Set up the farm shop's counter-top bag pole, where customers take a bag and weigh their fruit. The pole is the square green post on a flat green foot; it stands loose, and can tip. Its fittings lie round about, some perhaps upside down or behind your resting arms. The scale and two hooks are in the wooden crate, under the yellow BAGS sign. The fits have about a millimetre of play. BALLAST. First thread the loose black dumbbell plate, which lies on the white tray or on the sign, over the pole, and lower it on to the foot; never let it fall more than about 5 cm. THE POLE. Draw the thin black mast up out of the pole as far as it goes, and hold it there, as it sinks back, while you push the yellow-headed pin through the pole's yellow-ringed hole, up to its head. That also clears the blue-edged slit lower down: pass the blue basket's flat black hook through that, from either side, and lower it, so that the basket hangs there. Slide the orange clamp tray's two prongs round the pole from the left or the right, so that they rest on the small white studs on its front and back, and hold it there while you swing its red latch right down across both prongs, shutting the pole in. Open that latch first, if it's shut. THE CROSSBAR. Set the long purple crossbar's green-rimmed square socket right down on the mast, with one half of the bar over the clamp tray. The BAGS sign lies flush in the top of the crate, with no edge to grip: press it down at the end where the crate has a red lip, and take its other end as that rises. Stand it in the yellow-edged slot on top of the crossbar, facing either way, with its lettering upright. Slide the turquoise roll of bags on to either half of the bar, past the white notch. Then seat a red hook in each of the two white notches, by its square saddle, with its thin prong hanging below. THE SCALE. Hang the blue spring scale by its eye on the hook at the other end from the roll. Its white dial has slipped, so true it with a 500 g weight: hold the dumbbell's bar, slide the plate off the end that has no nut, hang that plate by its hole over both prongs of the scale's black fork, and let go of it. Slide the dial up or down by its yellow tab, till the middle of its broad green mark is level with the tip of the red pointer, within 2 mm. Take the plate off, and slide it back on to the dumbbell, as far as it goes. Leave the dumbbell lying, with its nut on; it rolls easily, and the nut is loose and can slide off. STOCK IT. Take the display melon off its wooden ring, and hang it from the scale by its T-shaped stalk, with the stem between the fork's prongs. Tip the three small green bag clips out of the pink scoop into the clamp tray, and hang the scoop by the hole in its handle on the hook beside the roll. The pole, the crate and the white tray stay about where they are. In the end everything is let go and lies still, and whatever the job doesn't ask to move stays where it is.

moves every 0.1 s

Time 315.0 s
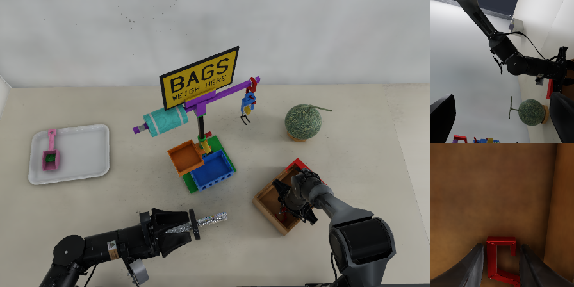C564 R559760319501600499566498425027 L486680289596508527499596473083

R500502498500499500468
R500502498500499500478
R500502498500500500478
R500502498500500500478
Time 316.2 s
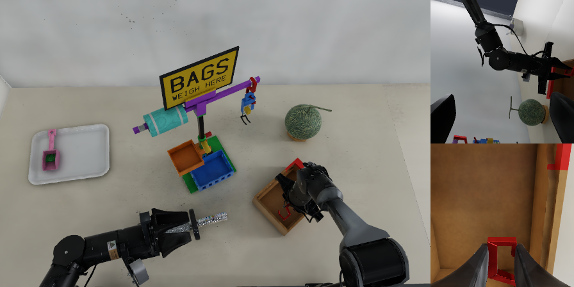C564 R559747319501600499566498425022 L486680289596508527499596473083

R501491501
R500493502
R500493503
R500493503
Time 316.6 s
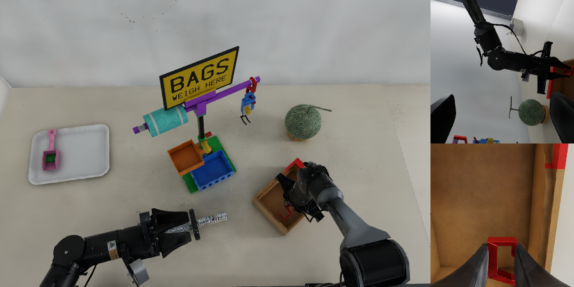C564 R559746319501600498566498425023 L486680289596508527499596473083

R500494502
R501496501
hold
hold
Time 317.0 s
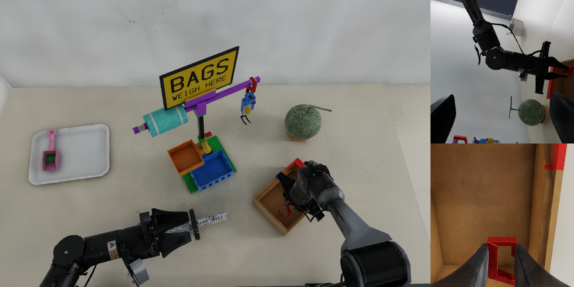C564 R559745319501600499566499425023 L486680289596508527499596473083

hold
hold
R500496511507495498490
R499492520514492496490
R496488528520489496490
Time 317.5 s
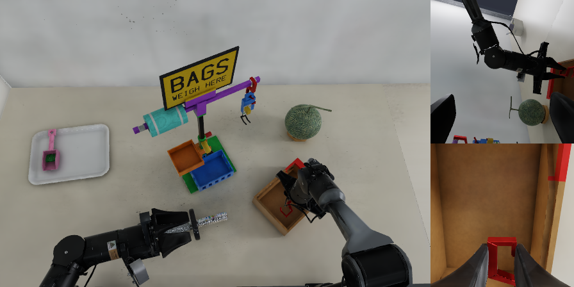C564 R560743322503600507570503428023 L486680289596508527499596473083

R494486531523488496490
R491484529522488497490
R490483527522488498490
R486481525521488499490
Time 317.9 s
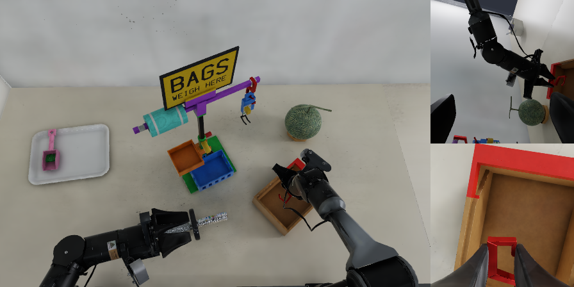C564 R557737332503595531579517441023 L486680289596508527499596473083

R484479524521487499490
R480476522521487500490
R478474521521486501490
R475473518521486502490
